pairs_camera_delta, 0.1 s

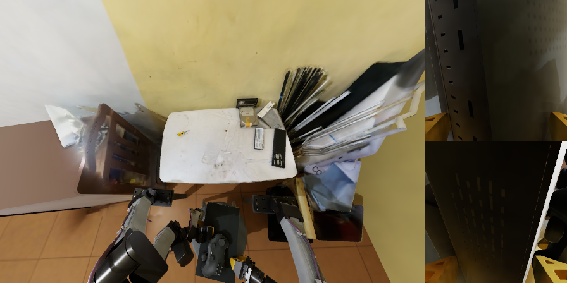R 107 577 581, -81 -14 57, -46 -46 -76, 51. L -28 458 642, 76 15 63, 65 -14 -75, 70. Camera 874, -3 -41 -91

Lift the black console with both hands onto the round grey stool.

R: position x=-19 y=-15 z=-9 rotation rx=+8.6 ry=-7.4 rz=-0.1 grip=-4 | L: position x=+25 y=+9 z=-24 rotation rx=-3.0 ry=+3.5 rz=-2.4 grip=-5
